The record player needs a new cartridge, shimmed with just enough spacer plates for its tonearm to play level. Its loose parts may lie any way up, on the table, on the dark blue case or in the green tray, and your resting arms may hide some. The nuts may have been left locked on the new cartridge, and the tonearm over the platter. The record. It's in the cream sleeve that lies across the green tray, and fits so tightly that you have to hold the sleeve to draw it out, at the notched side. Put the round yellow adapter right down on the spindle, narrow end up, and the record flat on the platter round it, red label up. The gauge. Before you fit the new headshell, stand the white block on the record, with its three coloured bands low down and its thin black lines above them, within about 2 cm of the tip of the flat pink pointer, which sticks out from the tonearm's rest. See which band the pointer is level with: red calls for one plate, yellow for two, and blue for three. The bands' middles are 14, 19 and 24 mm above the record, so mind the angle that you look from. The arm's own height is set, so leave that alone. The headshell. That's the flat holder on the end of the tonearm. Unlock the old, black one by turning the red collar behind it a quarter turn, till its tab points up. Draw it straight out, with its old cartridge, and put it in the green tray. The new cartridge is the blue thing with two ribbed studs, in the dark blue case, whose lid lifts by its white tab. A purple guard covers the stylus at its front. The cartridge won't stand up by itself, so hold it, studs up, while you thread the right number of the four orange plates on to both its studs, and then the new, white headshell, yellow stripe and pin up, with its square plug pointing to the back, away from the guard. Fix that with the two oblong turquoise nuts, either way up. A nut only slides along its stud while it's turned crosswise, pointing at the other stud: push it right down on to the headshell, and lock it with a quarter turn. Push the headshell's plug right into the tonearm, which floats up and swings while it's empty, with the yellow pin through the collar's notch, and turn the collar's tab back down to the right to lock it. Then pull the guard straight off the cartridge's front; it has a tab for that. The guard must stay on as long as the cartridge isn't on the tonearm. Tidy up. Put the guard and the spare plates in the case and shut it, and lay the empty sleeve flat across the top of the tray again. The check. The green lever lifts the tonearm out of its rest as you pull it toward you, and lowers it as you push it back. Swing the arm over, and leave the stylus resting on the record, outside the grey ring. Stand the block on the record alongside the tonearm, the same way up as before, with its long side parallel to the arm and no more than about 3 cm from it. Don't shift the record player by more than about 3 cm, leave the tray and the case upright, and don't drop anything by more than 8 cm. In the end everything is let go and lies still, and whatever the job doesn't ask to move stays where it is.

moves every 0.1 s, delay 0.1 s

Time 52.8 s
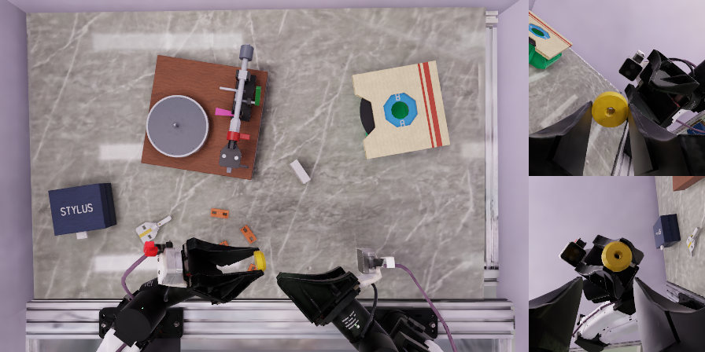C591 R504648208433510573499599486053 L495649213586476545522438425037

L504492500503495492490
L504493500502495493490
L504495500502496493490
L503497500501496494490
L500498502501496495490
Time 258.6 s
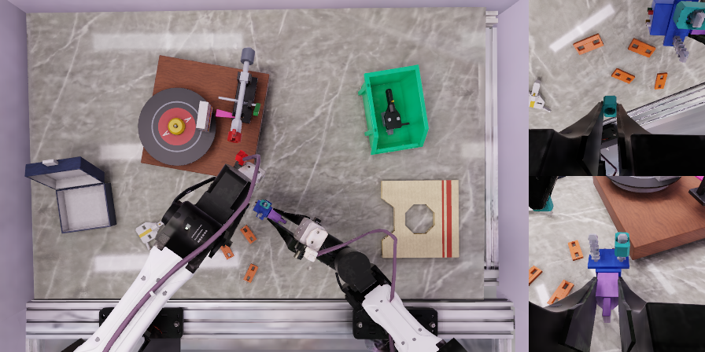C591 R500689228414513550550502586020 L472684223510599500587491452013

R500498501 L463521495508501502490
R499498501 L462522495508501502490
R499498500 L463522496508501502490
R499498500 L468527498508501502490
R500498501 L475531499507501502490
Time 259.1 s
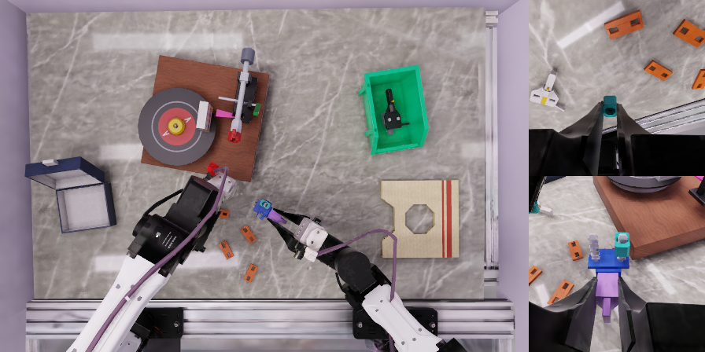C591 R500689228414513550550502586020 L459692219507600503588495453013

L481532500507501502490
L486526502506501501490
L491522504507501500490
L495517505506501500490
L497516504505501500490
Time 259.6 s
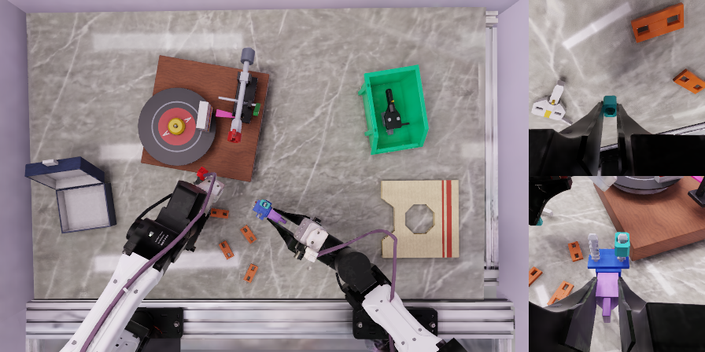C591 R500689228414513550550502586020 L452704218505600505588498452013

L498514502504500500490
L497515500503500501490
L496516498
L496516497
L496516497
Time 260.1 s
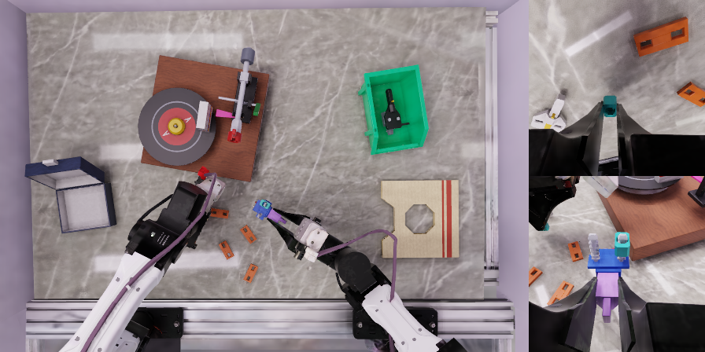C591 R500689229414513550550502586020 L453706219506599508588498452013

L496515496
L495512496
L496510496
L495508496
L495508495
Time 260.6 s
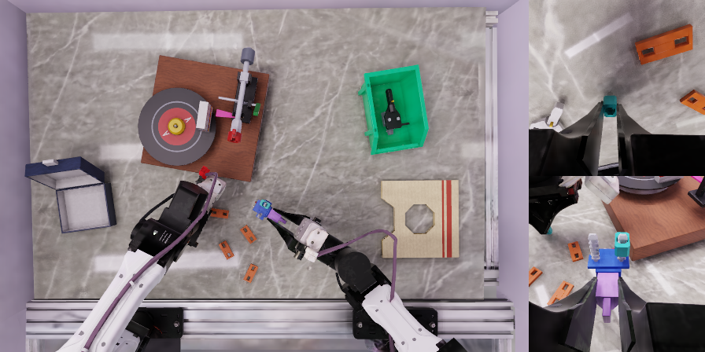C591 R500689229414513550550502586020 L453709220507599509588499452013

L495508494
L495508494
L495506495
L497503498
hold
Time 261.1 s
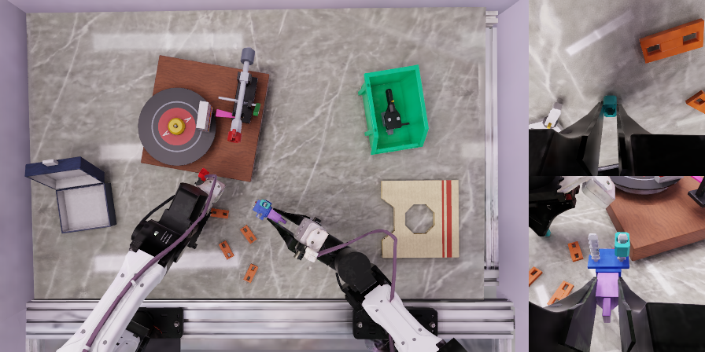C591 R500689229414513550550502586020 L452711218505600508588500452013

hold
hold
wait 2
L501499500500500500514
L501499500500500500510
L500499500500500500509
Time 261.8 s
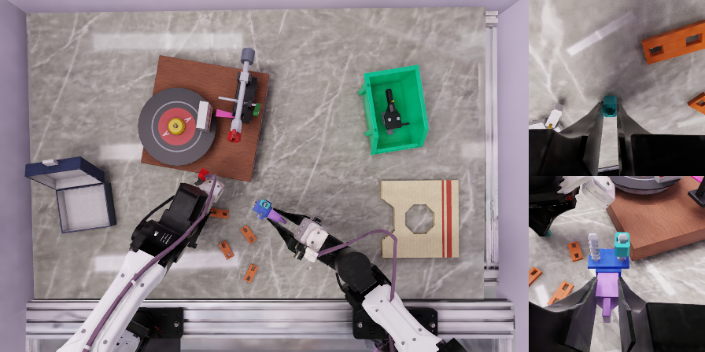C591 R500689229414513550550502586020 L452711219504600509588500452018

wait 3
L500491500505500497500
L500482501510500494500
L501463501515499492500
L504446505518498490500
L511435510517493488500
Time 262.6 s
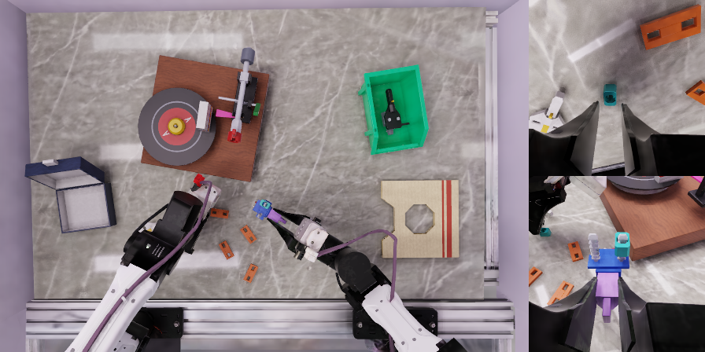C591 R500689229414513550550502586020 L452703218510597520588501452023

L514433507512488488500
L520439509507483487500
L525444510504479486500
L528455507500477485500
L530461506498476484500
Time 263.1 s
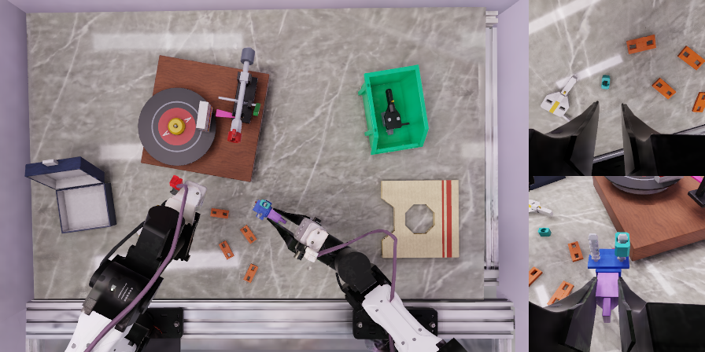C591 R500689229414513550550502586020 L456684222517592534594495466023

L531468507496475484500
L532473508495475484500
L534477508493475485500
L535477508492475485500
L535476509492474485500
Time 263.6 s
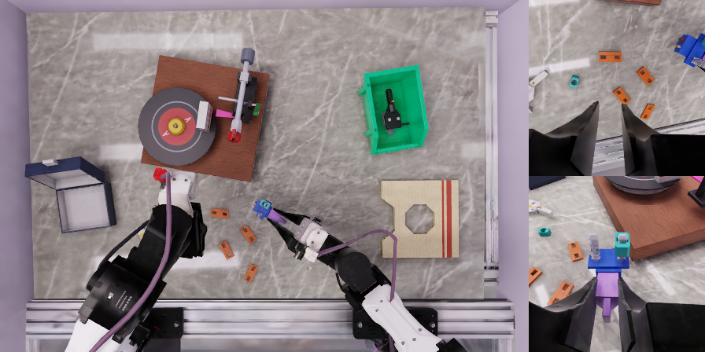C591 R500689229414513550550502586020 L465675225521591536598480494023

L535475509492474485500
L534475508491474486500
L534475508490474487500
L534476508489474488500
L533477507489474489500
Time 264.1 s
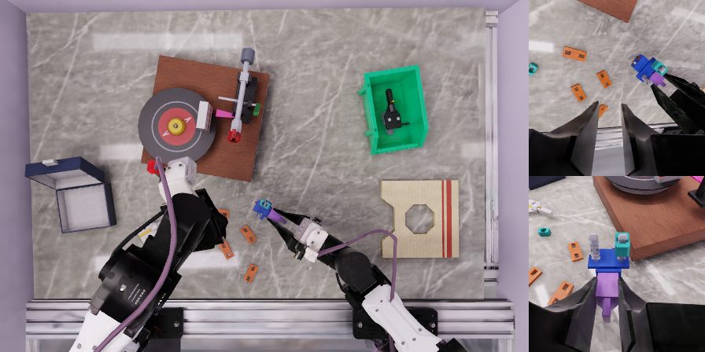C591 R500689229414513550550502586020 L475667230522591534592468525023

L532479506488473491500
L530481505487473492500
L529486505486473495500
L527492505486473497500
L525503503485474500500
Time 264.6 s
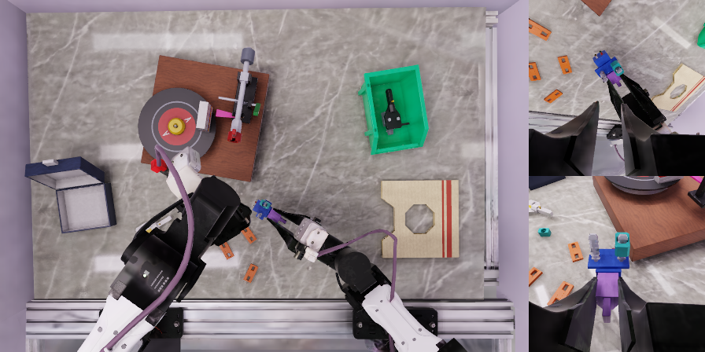C591 R500689229414513550550502586020 L487661234521593529577466554023

L523511503485474502500
L516520501486478505500
L511524500487483507500
L506523498490488508500
L504518498492491507500
